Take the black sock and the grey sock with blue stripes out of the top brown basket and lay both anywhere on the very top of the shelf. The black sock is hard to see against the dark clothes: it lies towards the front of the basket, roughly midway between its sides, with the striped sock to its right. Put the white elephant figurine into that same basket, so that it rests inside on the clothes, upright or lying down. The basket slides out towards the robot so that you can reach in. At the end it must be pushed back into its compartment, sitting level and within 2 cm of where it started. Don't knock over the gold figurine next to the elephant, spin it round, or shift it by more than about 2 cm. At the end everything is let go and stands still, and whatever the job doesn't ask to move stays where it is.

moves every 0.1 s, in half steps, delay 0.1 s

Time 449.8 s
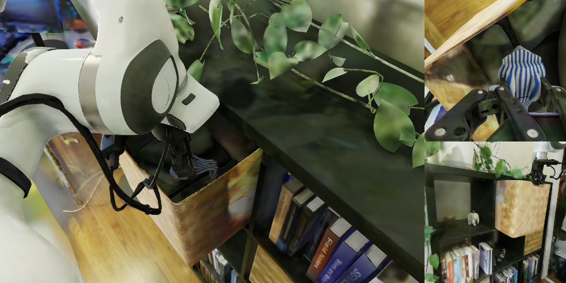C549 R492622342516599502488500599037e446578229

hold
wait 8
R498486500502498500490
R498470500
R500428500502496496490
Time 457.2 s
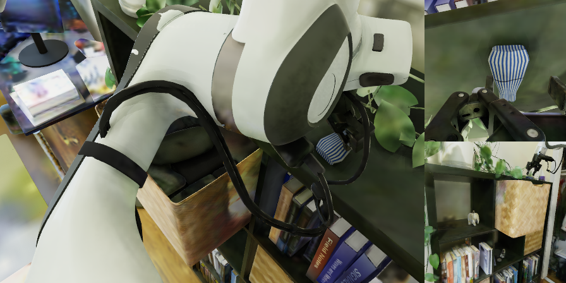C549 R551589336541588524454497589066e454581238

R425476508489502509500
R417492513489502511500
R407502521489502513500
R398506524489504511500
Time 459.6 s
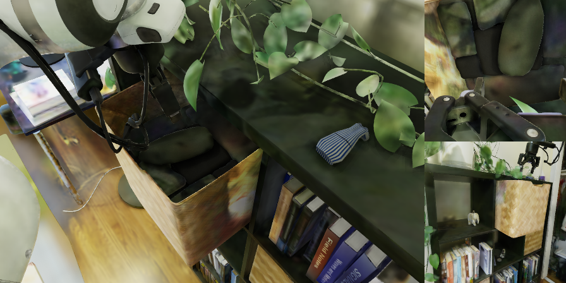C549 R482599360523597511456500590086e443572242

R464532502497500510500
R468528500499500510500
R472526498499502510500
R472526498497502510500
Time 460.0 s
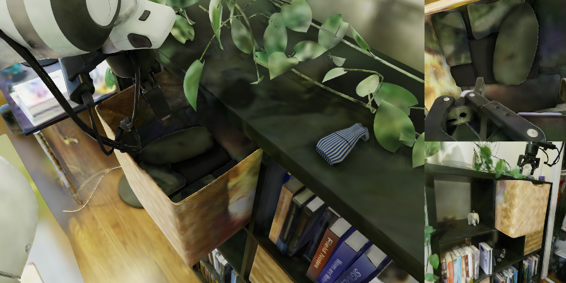C549 R478602361522597511456500590086e443572242

R474526498497500510500
R474524498497500510500
R478520497497500510500
R482518497499502510500
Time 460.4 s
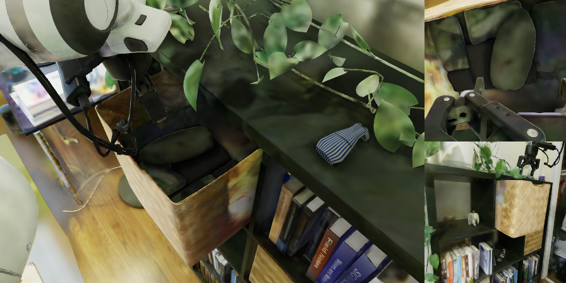C549 R476604361521597510456500590086e443572242

R484514497500502508500
R486514495500502508500
R486514495498500508500
R488514495498500508500
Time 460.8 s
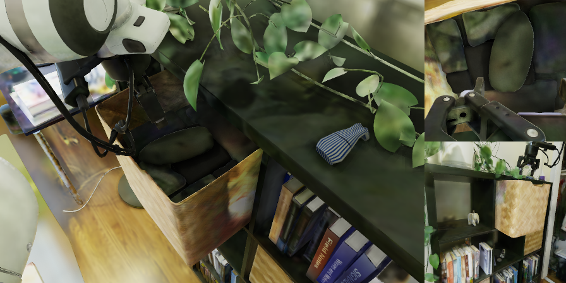C549 R475604362521597510456500590086e443572241

R492512496498500506500
R496508496
R500506498
hold
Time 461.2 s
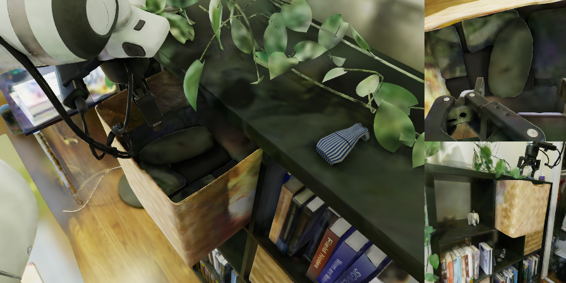C549 R474606361518598510456499590086e443572241

hold
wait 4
R504514504500500502500
R506528506498500504500
R511554513496498506500
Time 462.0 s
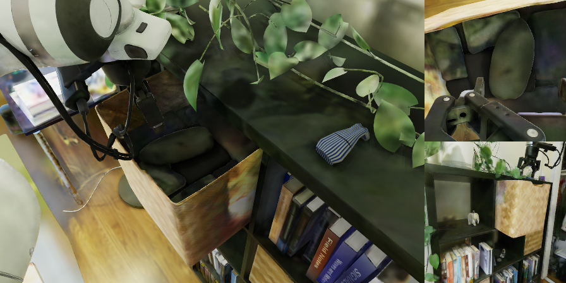C549 R475607361517598509457499590086e443572241

R515574517496498508500
R515572517496498508500
R513576515496496506500
R511580513
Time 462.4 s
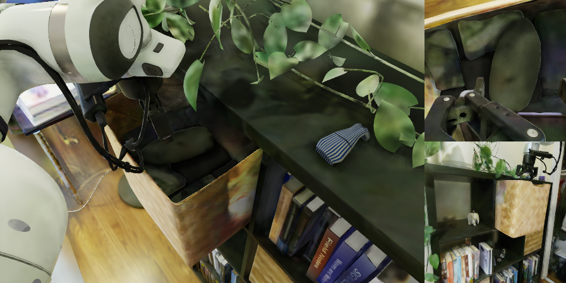C549 R477617362513599506457500590086e445573242

R507562510
R509564511
R512566509
R514566509
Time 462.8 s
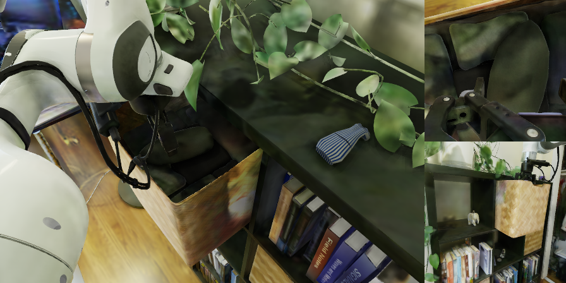C549 R478628363511599505457500590086e447574243

R514562509
R512544509
R510526509
R508510506502500498460
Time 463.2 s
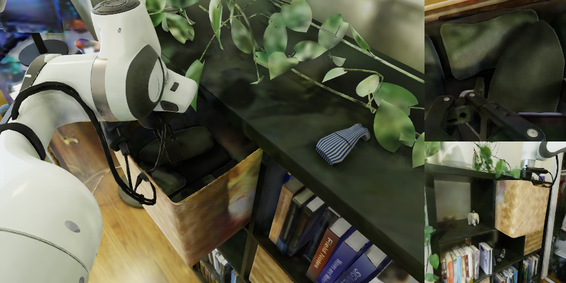C549 R479637363511599505456501590086e448575243

R508502506502500498460
R508500506502500496460
R508502504502500496460
R512504497500502496460
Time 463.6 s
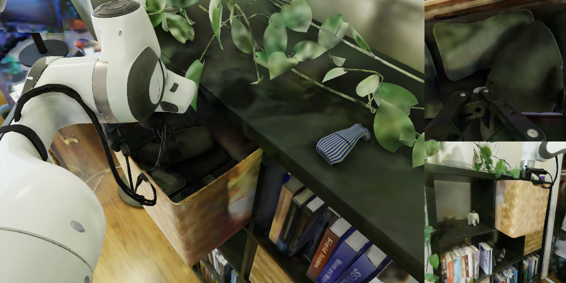C549 R478637365511599506455499589063e449576243

R512506495500502496460
R512506495500502498460
R510506495498502498460
R508506494
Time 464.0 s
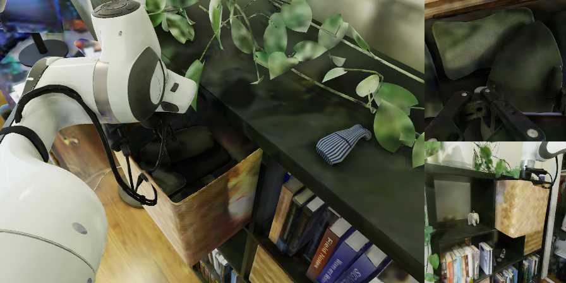C549 R479637365511599507455499589062e449576243

R508506494
R506498494
R506490494
R504466492
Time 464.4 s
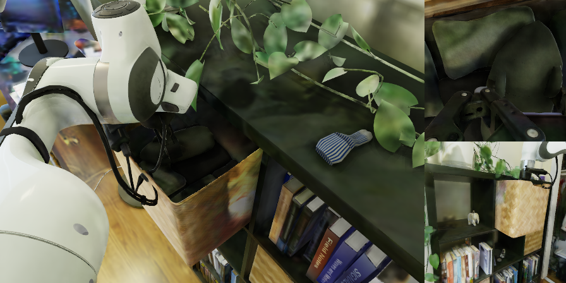C549 R479637365511599507456499590062e449576242

R503444490
R499420490
R494402494
R490410495
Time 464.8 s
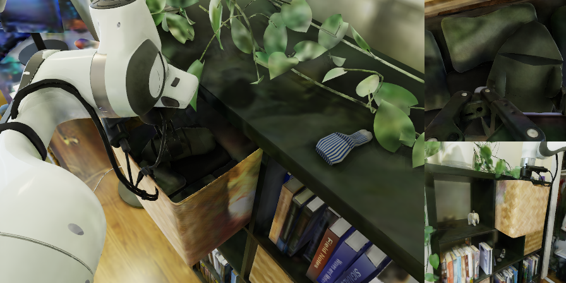C549 R480632364512599506457500590062e449576243

R486424495
R484448497
R484464499
R484474499498496504490
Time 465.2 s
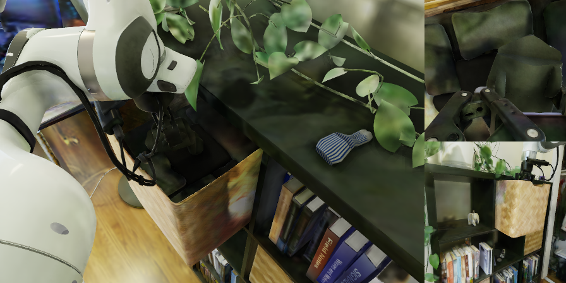C549 R481624363513599507458500591062e448576243

R484476499498494502490
R484476499498494502490
R484476499498494502490
R486480499
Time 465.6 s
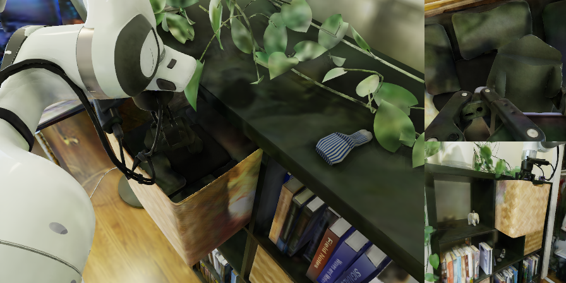C549 R479623363513599507457499590062e448575243

R492486500
R498492500
hold
hold
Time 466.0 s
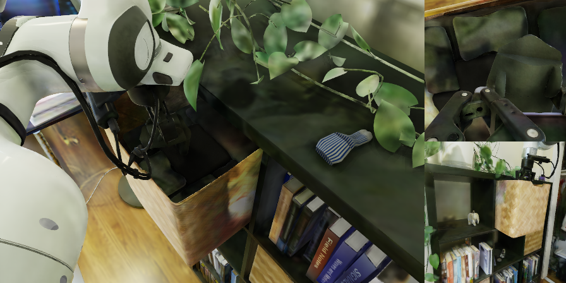C549 R478621363512599506455500590062e447575243

hold
R502504500
R502504500
R502504500
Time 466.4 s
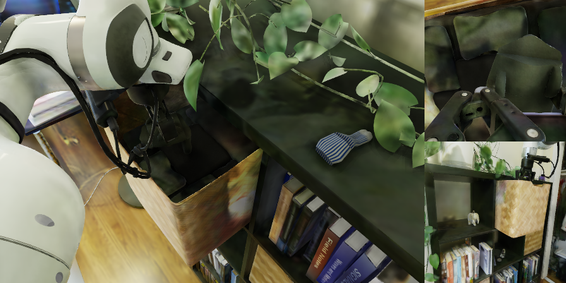C549 R478621363513599506455500589062e447574244

R502504500
R502504500
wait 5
R500484502
R500468502
R500428502502498498490
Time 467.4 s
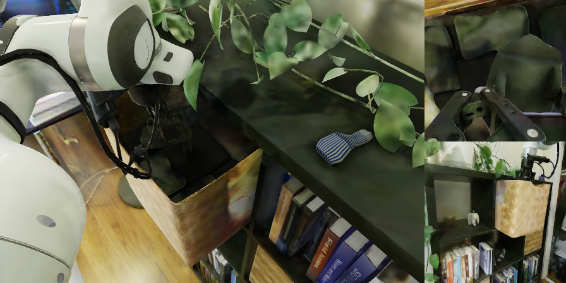C549 R479621363512599506456500590062e446574244

R498392500
R500360498502498494490
R506346498502498492490
R528348498503496488490
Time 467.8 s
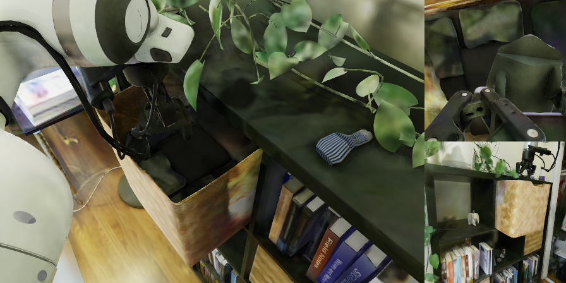C549 R479607363513599509455498589062e445573246

R548354497503494486490
R572368494503494484490
R593378491505494484490
R603406492505494484490
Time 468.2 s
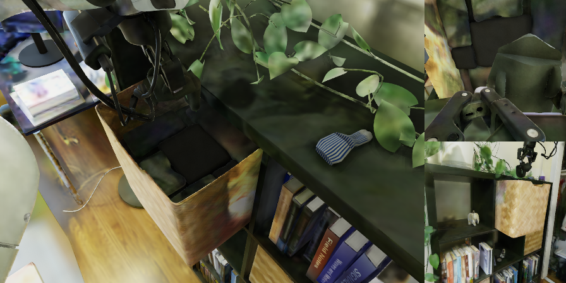C549 R486587363518598513452497587062e441569251

R605430490503496484490
R599450492503496484490
R599466494501496484490
R598474496503496484490
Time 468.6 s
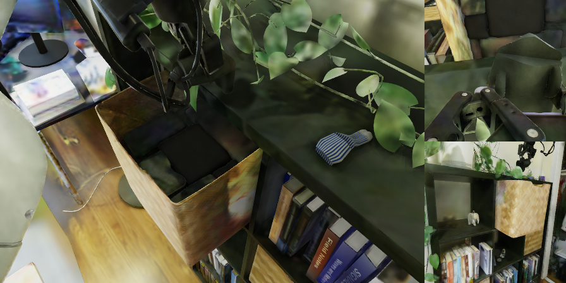C549 R501578361523596517449497586062e441569256

R602478500505496484490
R578482505505496486490
R580484507507496488490
R586484509509494486490
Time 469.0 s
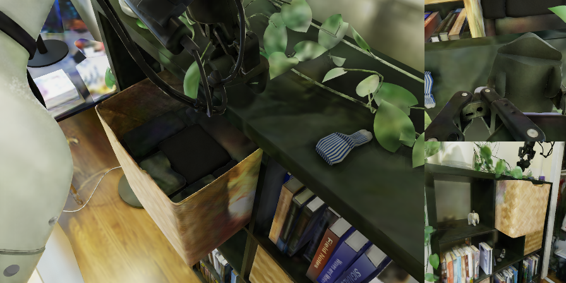C549 R514577359527595517448500585062e443570258

R600484510509494486490
R579486513509494488490
R581488513509494490490
R587488515509494488490
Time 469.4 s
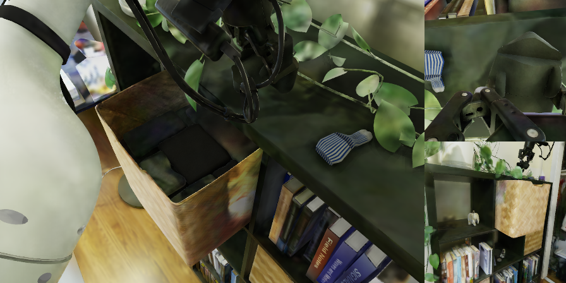C549 R526576358531593519446500584062e446573261

R601486514511494487490
R577486515509494488490
R577498521509494490490
R583508527509496490490
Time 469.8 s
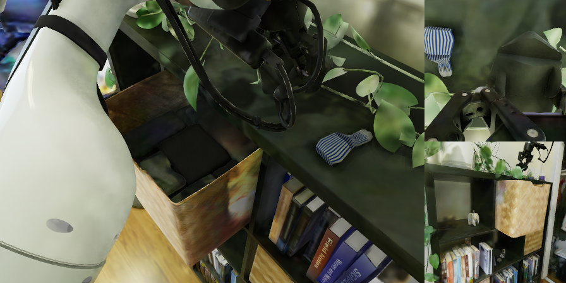C549 R537576358533592522445500583062e449576264

R574508528507496490490
R556528527506496492490
R539544524506498492490
R514554507506498492490
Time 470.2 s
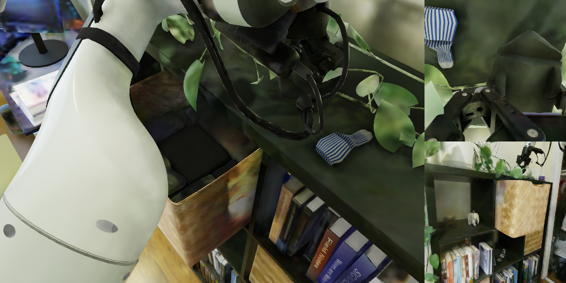C549 R546582361534591524443499582062e453579266

R496558492504500492490
R485544487504502494490
R477538487504502494490
R474532492504502494490
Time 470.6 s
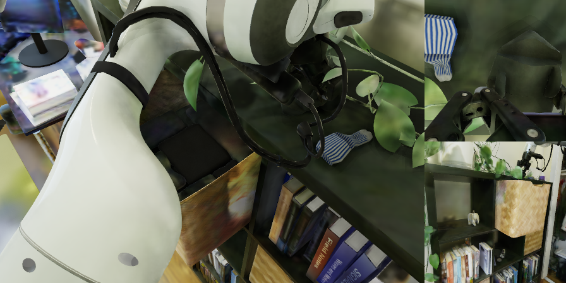C549 R546589358535591524442500582062e454580259

R474530498504502494490
R478526499506502496490
R482528499
R484528499
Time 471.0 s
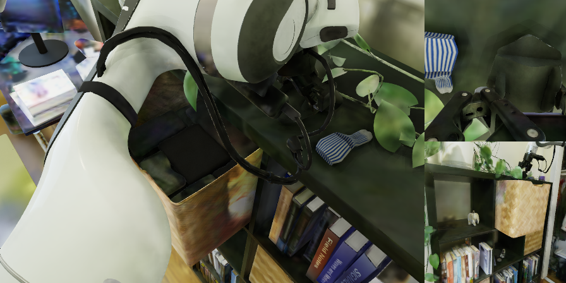C549 R543593356536590523443502582062e453579251

R486522503506500498490
R486524501506500498490
R486522503506500498490
R486524503506502500514
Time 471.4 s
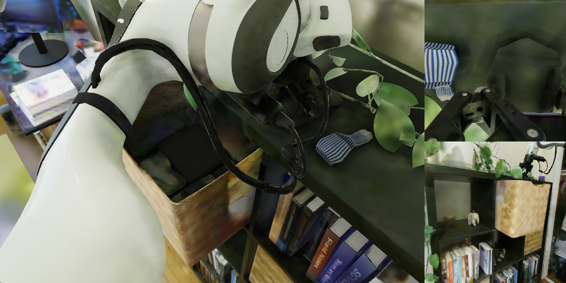C549 R542594355537590524442502582061e453578249

R488524503504502500507
R488524503504502500527
R490516505504500500520
R494504508506500498517
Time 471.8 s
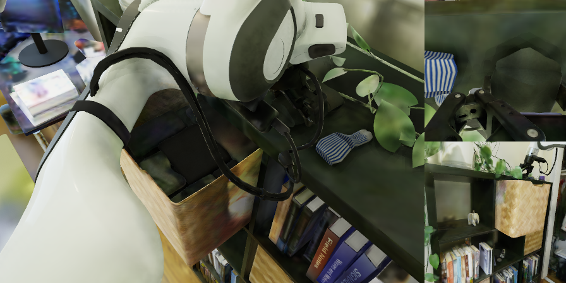C549 R541598354536590523443502582080e452578246

R496496508506500498508
R498494508506502498500
R502496504
R504498502
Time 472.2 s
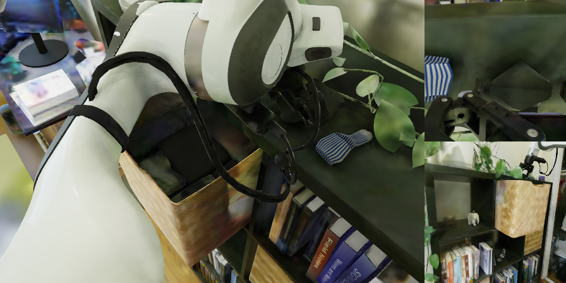C549 R540597355536590525443500582088e453579246

hold
hold
hold
hold
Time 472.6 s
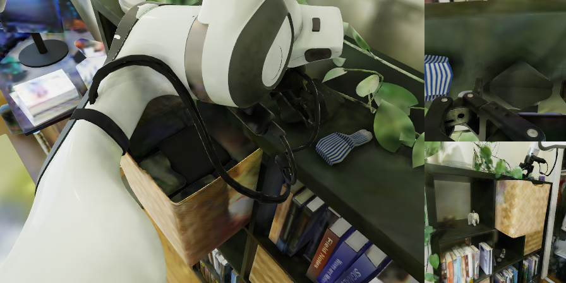C549 R540597355537589526443500582088e453579245

hold
R496488498
R492476496
R479448487
R469424478498500498500
R445426479494498498500
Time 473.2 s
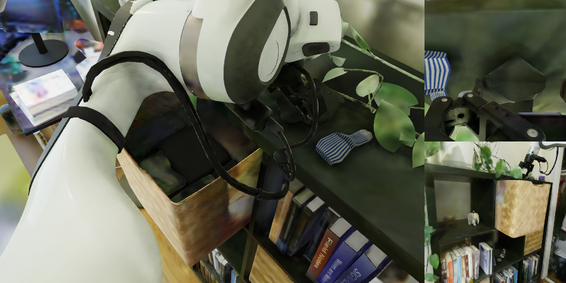C549 R539593356537589528442499582088e452579245

R425438484488496495500
R426460490486496495500
R416484497482496495500
R410502503480496493500
